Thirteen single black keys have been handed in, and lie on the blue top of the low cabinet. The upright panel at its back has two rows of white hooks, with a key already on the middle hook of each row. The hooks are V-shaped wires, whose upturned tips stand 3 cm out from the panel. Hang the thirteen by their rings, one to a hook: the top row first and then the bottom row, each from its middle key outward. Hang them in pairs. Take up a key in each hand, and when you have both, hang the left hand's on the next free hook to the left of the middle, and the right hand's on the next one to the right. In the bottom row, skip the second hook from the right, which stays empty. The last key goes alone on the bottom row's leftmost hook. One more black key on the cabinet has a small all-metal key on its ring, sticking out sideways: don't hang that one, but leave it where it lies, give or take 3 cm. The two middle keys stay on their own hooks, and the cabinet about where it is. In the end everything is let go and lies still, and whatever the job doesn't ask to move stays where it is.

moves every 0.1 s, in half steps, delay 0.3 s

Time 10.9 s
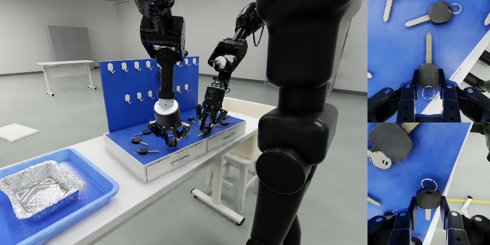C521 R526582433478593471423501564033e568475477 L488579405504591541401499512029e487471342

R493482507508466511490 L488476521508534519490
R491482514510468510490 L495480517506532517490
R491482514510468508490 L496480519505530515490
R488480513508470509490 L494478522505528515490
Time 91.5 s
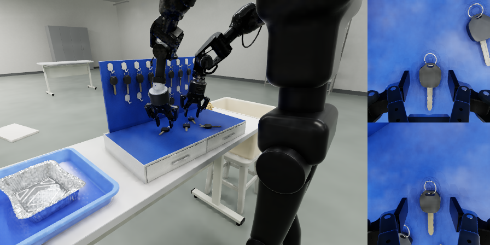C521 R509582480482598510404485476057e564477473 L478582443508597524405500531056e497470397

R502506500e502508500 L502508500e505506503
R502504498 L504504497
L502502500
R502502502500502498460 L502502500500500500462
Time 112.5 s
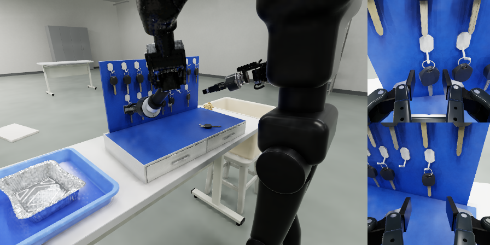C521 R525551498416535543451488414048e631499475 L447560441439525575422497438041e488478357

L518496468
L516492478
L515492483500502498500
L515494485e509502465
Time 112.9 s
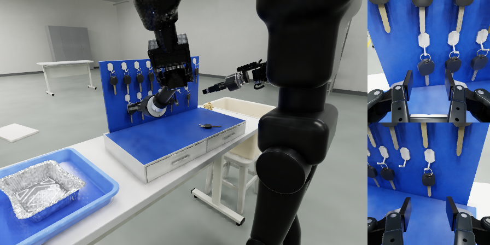C521 R525551498416535543451488414048e631499475 L453557435441525577420499439048e488476349

L511494485e513508465
L516504478500500498500
L515502483
L510494488502502498500
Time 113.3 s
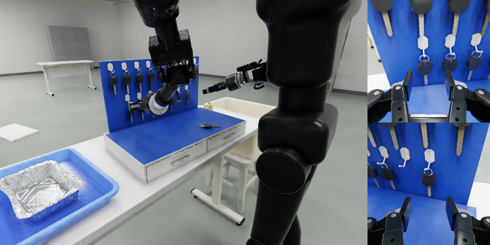C521 R525551498416535543451488414048e631499475 L455554433442525578420500440048e488475345

L510496490
L504498491e510506480
L504500497e511510483
L505508493
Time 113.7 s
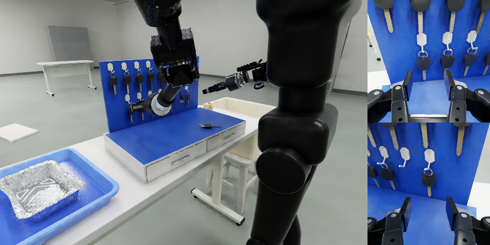C521 R525551498416535543451488414048e631499475 L457554430443526578419501441048e489475342

L505504495
hold
hold
hold
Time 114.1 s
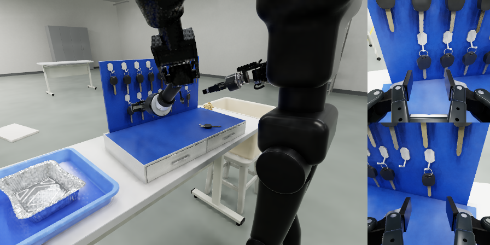C521 R525551498416535543451488414048e631499475 L458554430443526578419501441048e490476340

hold
hold
hold
hold
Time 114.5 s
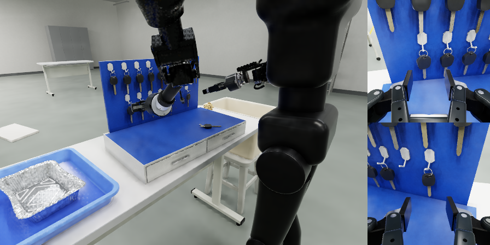C521 R525551498416535543451488414048e631499475 L458554430443526578419501441048e490476340

hold
hold
hold
hold
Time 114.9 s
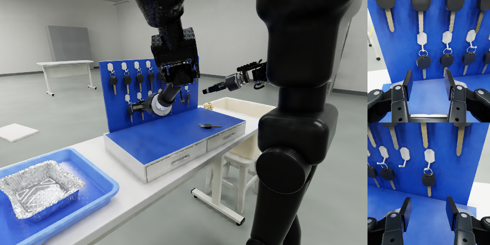C521 R525551498416535543451488414048e631499475 L458554430443526578419501441048e490476340

hold
hold
hold
hold
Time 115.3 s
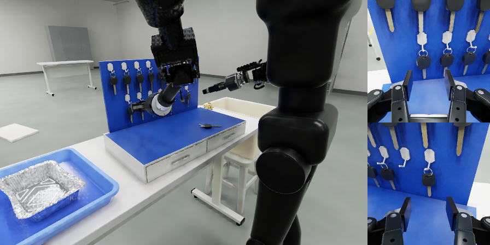C521 R525551498416535543451488414048e631499475 L458554430443526578419501441048e490476340

done
